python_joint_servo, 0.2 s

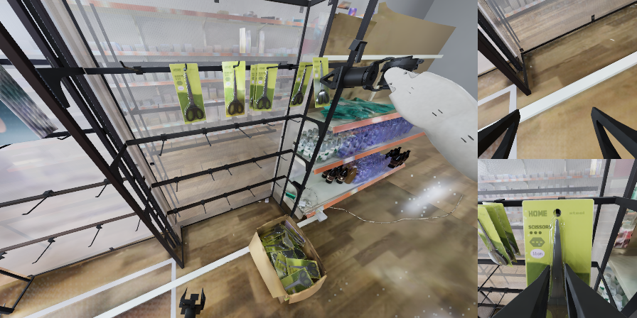R joints -62 -67 33 98 -86 -39 -8, 719 -395 1202, 95 29 -13, 28 -96 -4, 19. L joints 8 6 -3 -7 -19 -53 -14, 397 294 147, 93 -2 -37, -14 -95 -28, 89. Torso joints -530. Base. Head -9 35. Camera 158 51 1257, 80 -13 -58, -17 -99 -1
right.servo_j([-1.091, -1.174, 0.571, 1.704, -1.503, -0.689, -0.148])
right.gripper.move(0.019)
left.servo_j([0.131, 0.102, -0.057, -0.118, -0.331, -0.924, -0.247])
left.gripper.move(0.089)
torso.move(-0.530)
base.move(0.000, 0.000, 0.000)
head.move(-0.155, 0.618)

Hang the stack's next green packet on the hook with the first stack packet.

right.servo_j([-1.130, -1.180, 0.638, 1.698, -1.513, -0.662, -0.148])
right.gripper.move(0.000)
head.move(-0.155, 0.616)
